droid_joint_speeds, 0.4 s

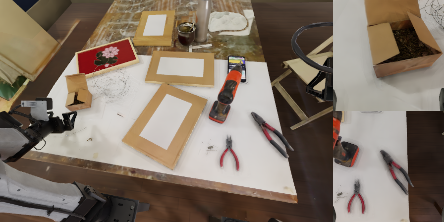R joints -12 76 98 -83 -6 -11, 275 -274 325, 50 -1 -87, 0 -100 1, 98. L joints 61 101 38 18 43 35, 282 500 60, 85 12 -52, 14 -99 -1, 98. Camera 48 0 568, 50 14 -85, 16 -98 -7

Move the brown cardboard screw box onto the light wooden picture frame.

[0.00, 0.00, 0.00, 0.00, 0.00, 0.00, 0.00, -0.06, 0.08, -0.07, 0.20, -0.06, -0.06, 0.00]
